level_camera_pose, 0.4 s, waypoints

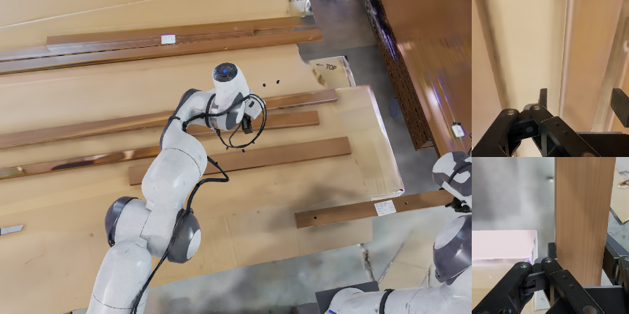R 662 1146 303, 0 100 0, 16 0 -99, 49. L 44 1200 594, 21 98 4, -13 -1 99, 68. Camera 1260, 0 93 36, 100 0 0
R665787326500600500516500401049 L511800399521598504487499599068

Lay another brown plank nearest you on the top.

R666787326500600500516500401009 L514803400525597503490500599068
